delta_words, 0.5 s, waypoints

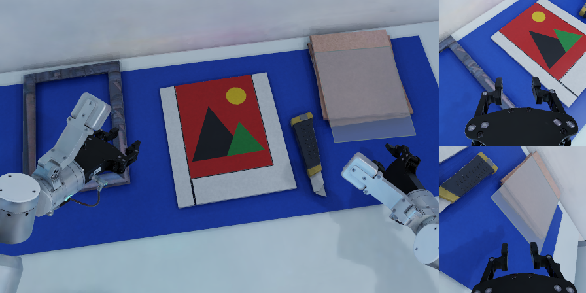R 298 932 458, -11 53 84, 51 -70 50, 31. L -167 877 465, 44 55 71, 85 1 -53, 39. Camera 1013, 0 89 46, 100 0 0

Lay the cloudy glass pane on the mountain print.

R right 3 down 37 away 41 tipaway 3 ccw 16 tipright 28 close 1 L left 3 down 2 near 1 tipnear 1 open 1
